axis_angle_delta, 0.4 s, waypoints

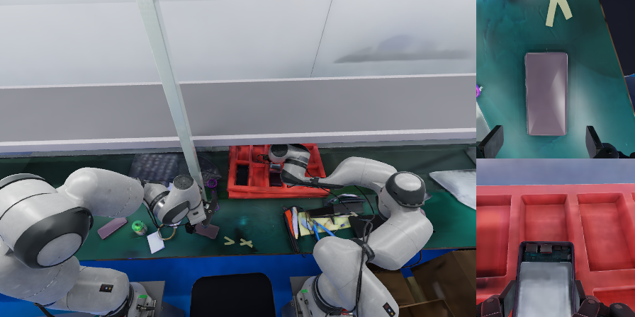R 662 -288 85, 50 -12 -86, -16 -99 5, 65. L 308 123 88, 0 0 -100, -93 36 0, 89. Camera -126 -64 1104, 62 -1 -78, -3 -100 -1

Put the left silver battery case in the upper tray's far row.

right position: 9.9 -1.3 -1.4; rotation: 0.60 0.20 0.77 4.6; gripper: 2.5
left position: 0.0 -0.1 -0.1; rotation: -0.25 0.40 0.88 0.3; gripper: 8.9
